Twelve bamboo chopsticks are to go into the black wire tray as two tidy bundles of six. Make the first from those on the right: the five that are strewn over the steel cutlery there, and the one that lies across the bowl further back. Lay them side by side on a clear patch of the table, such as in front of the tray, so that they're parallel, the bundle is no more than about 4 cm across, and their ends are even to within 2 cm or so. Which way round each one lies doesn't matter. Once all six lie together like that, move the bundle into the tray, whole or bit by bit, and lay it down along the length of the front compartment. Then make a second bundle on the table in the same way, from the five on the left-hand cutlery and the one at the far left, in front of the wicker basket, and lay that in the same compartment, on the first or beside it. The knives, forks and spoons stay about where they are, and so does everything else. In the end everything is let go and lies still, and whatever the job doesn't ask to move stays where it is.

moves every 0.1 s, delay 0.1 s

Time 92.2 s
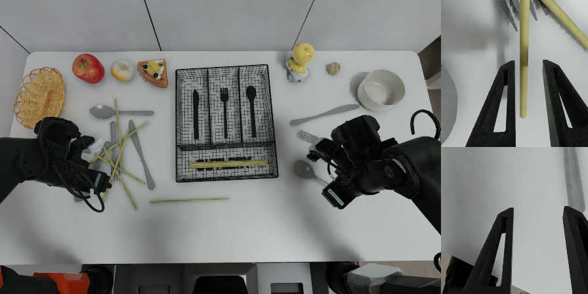C574 R566654270501600500576499564026 L430670273525597494594474478014

L500506500499500500486
L500503500499500500486
hold
hold
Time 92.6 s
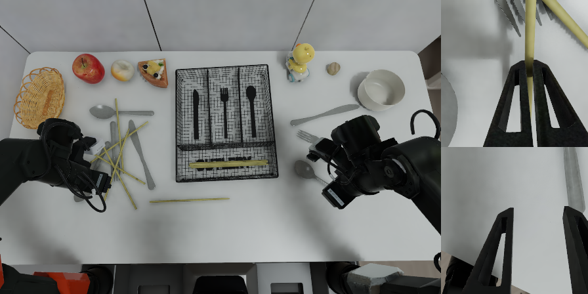C574 R566654270501600500576499564026 L430672273525597494594474478003

hold
hold
L500494500
L500487500
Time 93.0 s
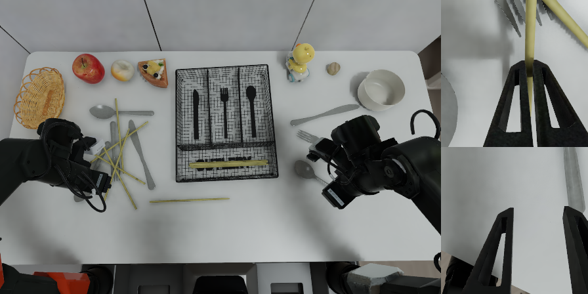C574 R566654270501600500576499564026 L430671272525596493594474478003

L500472501
L500459502
L500470504503500500498
L500486504504500500498
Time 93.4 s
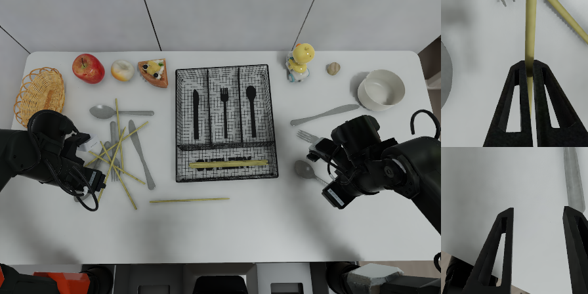C574 R566654270501600500576499564026 L430661273525596493594474478003

L500497501
hold
hold
L507498497502507502498
L515498495503515504498
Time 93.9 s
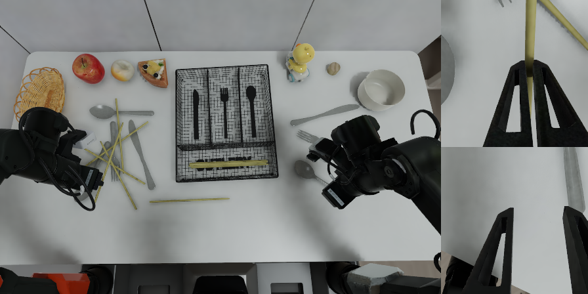C574 R566654270501600500576499564026 L430660272525597493594475477003

L520498494505519505498
L520498494505519505498
L519497494506519505498
L519498494506519505498
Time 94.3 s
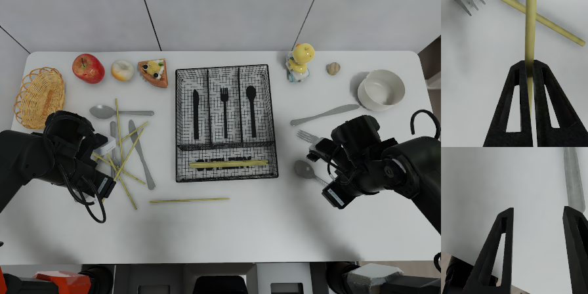C574 R566654270501600500576499564026 L438660270515599493587483453003

L520497494506519505498
L520498493506520505498
L520498493506520504498
L520498494506519504498
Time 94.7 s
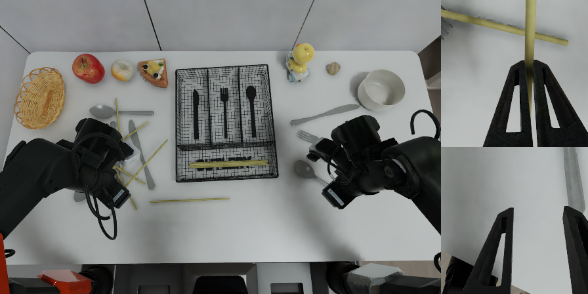C574 R566654270501600500576499564026 L445660268507600498572493431003

L519499494506519504498
L520500494506519504498
L520501494506519503498
L520502493506519503498
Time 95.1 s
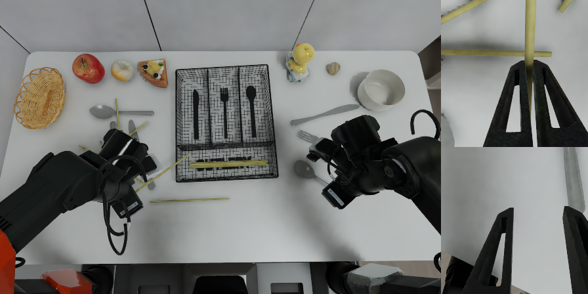C574 R566654270501600500576499564026 L452659267502600504553503415003

L519503493506519504498
L519504492506519504498
L519506492506519503498
L518509493506519503498
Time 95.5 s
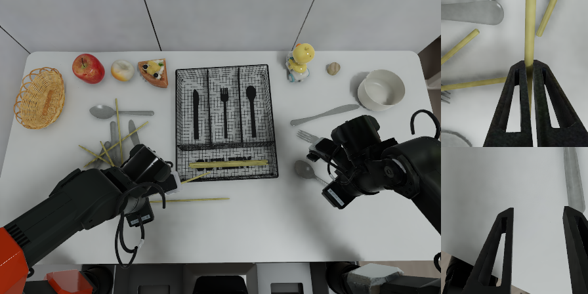C574 R566654270501600500576499564026 L459661265499599513530512405003

L518514493507518503498
L518518492507518503498
L513527492506513503498
L508530495505507502498
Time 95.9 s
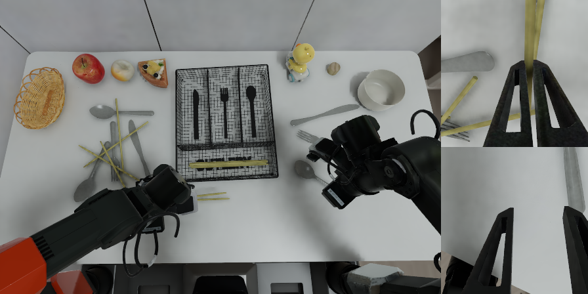C574 R566654270501600500576499564026 L466667263500597523508523403003

L503525496503503502498
L501514497
L501507498
L500503499501501501514
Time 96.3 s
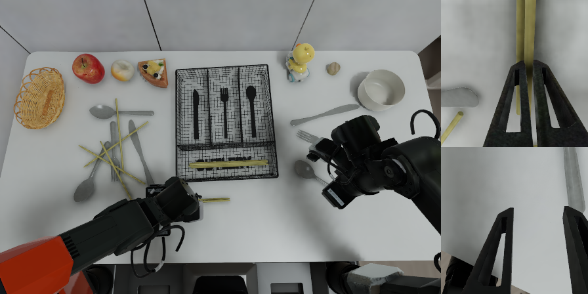C574 R566654270501600500576499564026 L467673262500597525505525403003

L500502500501501501512
L500483500492501500509
L500466500484500500500
L503470506490498498500
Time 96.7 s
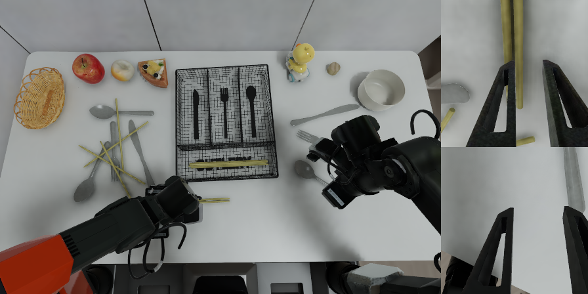C574 R566654270501600500576499564026 L466668260498599514504514401014

L503487506
hold
hold
hold
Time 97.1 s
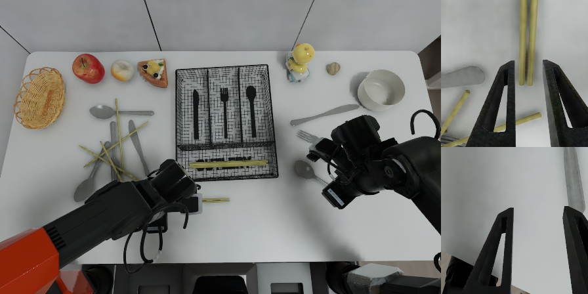C574 R566654270501600500576499564026 L467665262500599512505512401014

hold
L500501500500501501500
L498501502500504502500
L495501504500507503500
L492500507499509504500
L489500508499511505500
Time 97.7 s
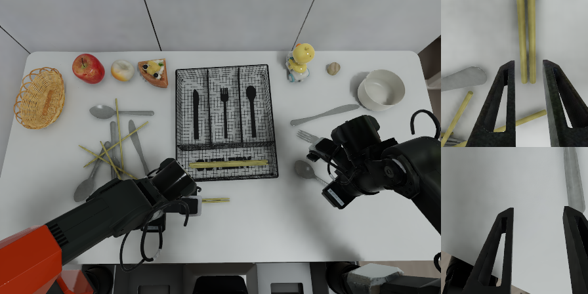C574 R566654270501600500576499564026 L465666262497599510495510401014

L486501510499513506500
L484501510498515506500
L483500511497516507500
L481500512497517507500
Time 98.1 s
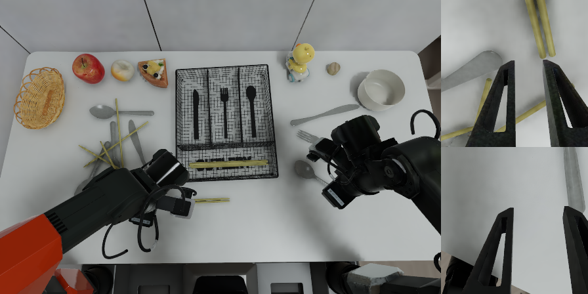C574 R566654270501600500576499564026 L459666265491599508472505404014

L481501512496518507500
L479500510495518507500
L479500510494518507500
L479500509493518506500
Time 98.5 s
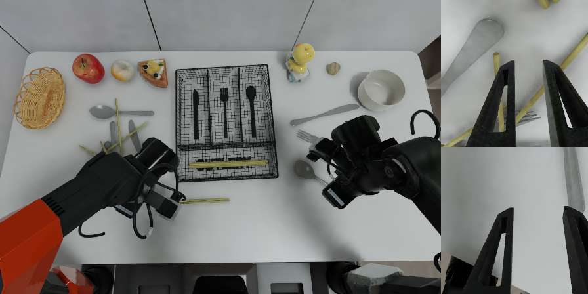C574 R566654270501600500576499564026 L451666268483599503446494416014

L480500509493518506500
L481499508493517505500
L483499507494515504500
L484499506494513504500
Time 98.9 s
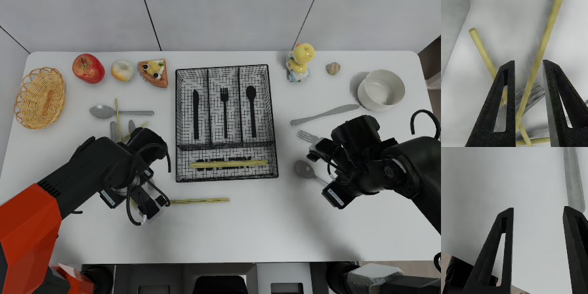C574 R566654270501600500576499564026 L444666271477597498427482434014

L485499505495512503500
L488500504496509502500
L491499503497506502500
L494499502498504502500
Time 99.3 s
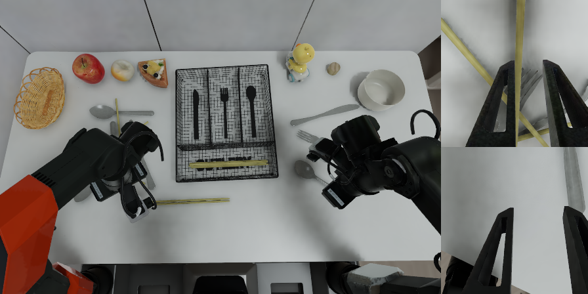C574 R566654270501600500576499564026 L439666272474596494419475447014

L498500502
hold
hold
hold
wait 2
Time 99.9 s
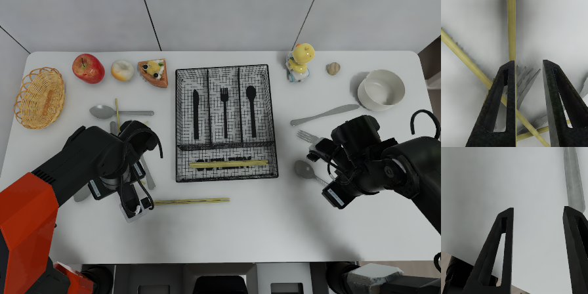C574 R566654270501600500576499564026 L439666272473596494418474448014

hold
L501509501
L501518501
L500520499
L499516498
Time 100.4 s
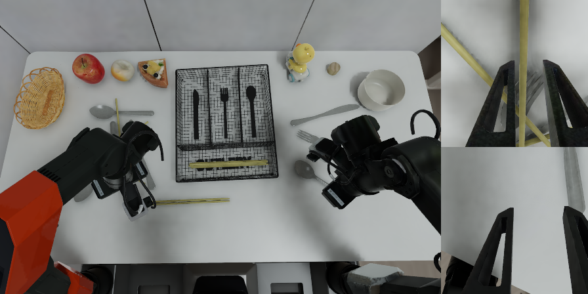C574 R566654270501600500576499564026 L439671273474596495418475448014

L499510498
L499508498
L499505499500500500486
L499503499500500500486
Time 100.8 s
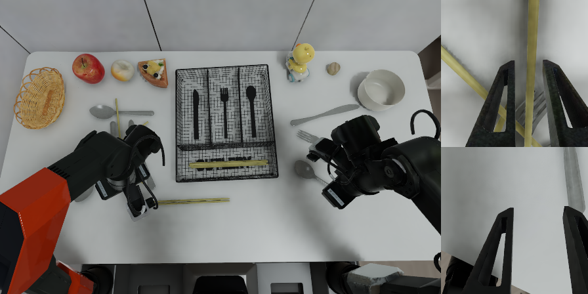C574 R566654270501600500576499564026 L439674273474596495418475448005

hold
hold
hold
hold
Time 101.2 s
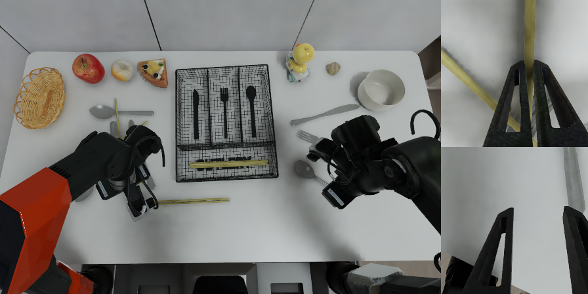C574 R566654270501600500576499564026 L439674273474596495418475448003

L499493499
L499486499
L500466500
L502450502
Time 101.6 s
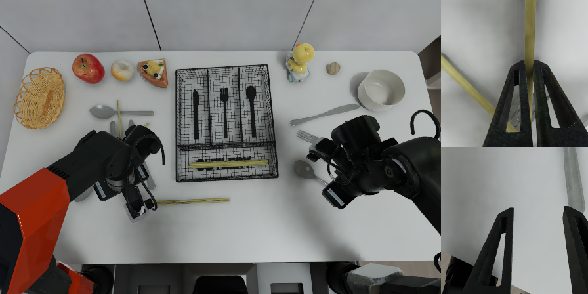C574 R566654270501600500576499564026 L438670271472596492419472449003

L503462504
L503484504
L501497501
hold
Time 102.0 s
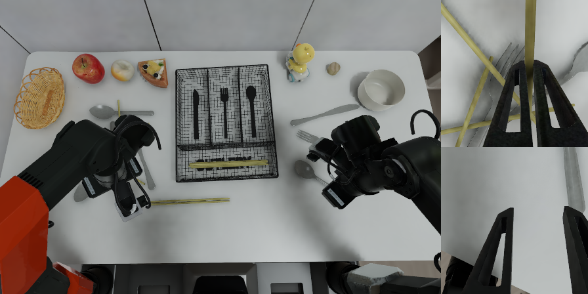C574 R566654270501600500576499564026 L439660272473596495418475448003

hold
L513500497502493497498
L524500494504486494498
L532501493505485493498
L532502493506485493498
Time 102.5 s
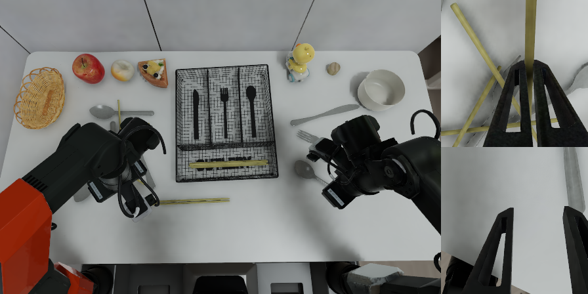C574 R566654270501600500576499564026 L445660270479598495427481434003

L533503493507485492498
L532503492507485492498
L531503491506485493498
L531503491506485493498
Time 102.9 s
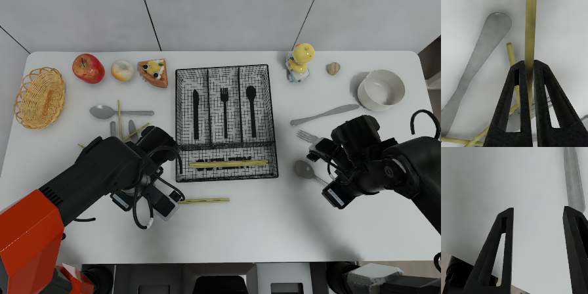C574 R566654270501600500576499564026 L458662269488599501444494417003

L532504491507485493498
L532505490507485494498
L531505490507485494498
L531506491507485495498
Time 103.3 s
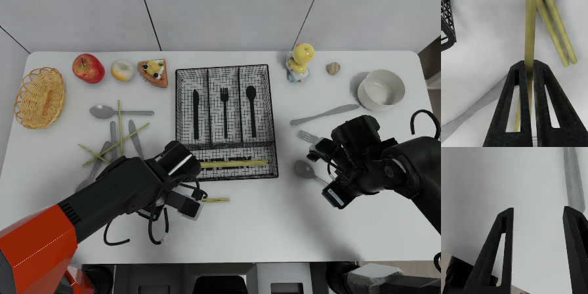C574 R566654270501600500576499564026 L470664266496600509467507406003

L530507490507485495498
L531509490507485495498
L531511490507485496498
L531513490507485496498
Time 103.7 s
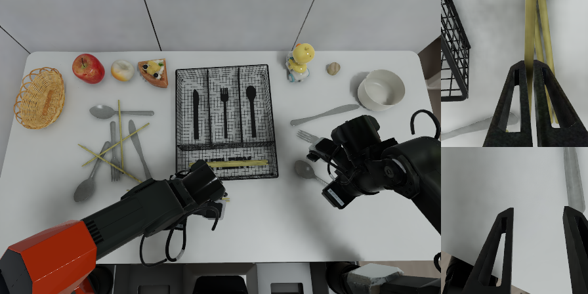C574 R566654270501600500576499564026 L482666264499598519492519402003

L528517491506489497498
L524519493506493498498
L513515495503497500498
L505510496
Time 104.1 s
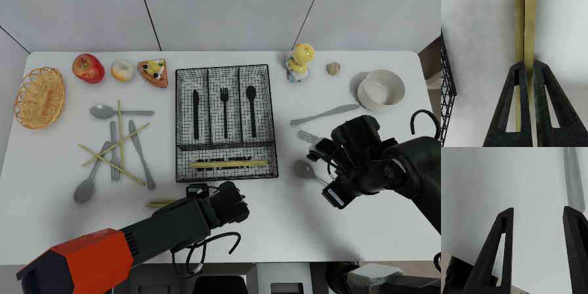C574 R566654270501600500576499564026 L491673261499597526504526403003

L501504499500500500514
L500502500500500500512
L500494500500500500508
L500488500
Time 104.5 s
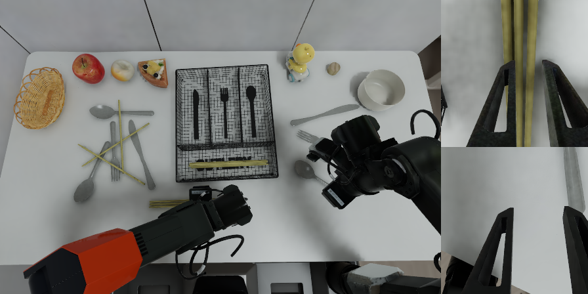C574 R566654270501600500576499564026 L490674261498597525504525403014

L501474501497500499500
L502463501493500498500
L504457502491499497500
L503457504491499498500
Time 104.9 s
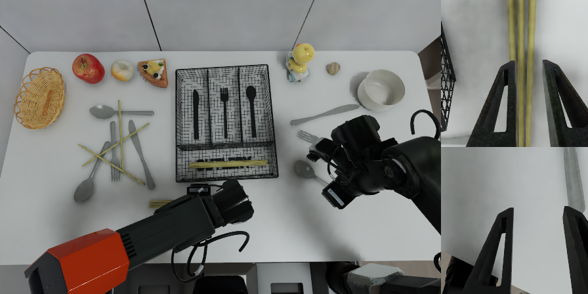C574 R566654270501600500576499564026 L490661260498598517504517402014

L504475503494499499500
L504491503
hold
hold
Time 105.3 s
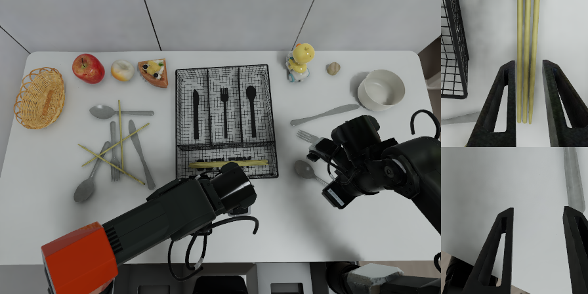C574 R566654270501600500576499564026 L491655261499599513505513401014

hold
hold
hold
hold
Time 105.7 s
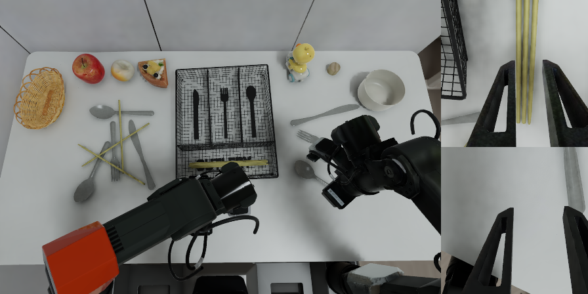C574 R566654270501600500576499564026 L491655261499599512505512401014

L499501504500498499500
L496502512499492498500
L491504525498484497500
L485506538496476495500
L479507548496469493500
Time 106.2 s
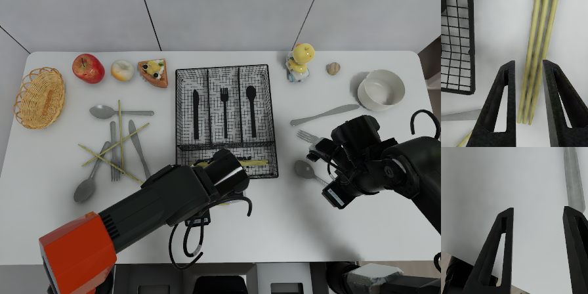C574 R566654270501600500576499564026 L488656268501600508524508403014

L471507557496464492500
L462507561496461492500
L454508563495458491500
L447508562496457490500
